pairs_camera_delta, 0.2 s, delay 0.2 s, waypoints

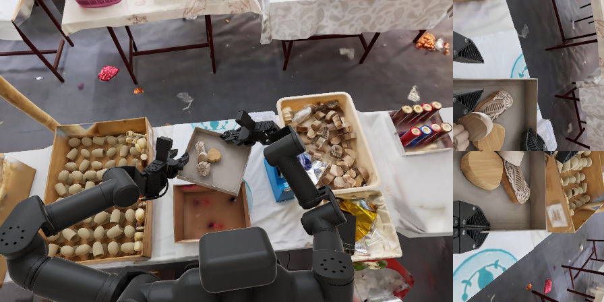R -10 -62 1139, -74 5 67, 30 -87 39, 2. L -177 11 1066, 23 -35 91, 96 26 -15, 37. Camera 1185, -2 -41 -91

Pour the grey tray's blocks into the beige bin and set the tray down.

R: position x=+0 y=-1 z=-2 rotation rx=+0.0 ry=-0.7 rz=+0.1 grip=-2 | L: position x=-41 y=+16 z=-61 rotation rx=+0.3 ry=-0.4 rz=-0.3 grip=+1
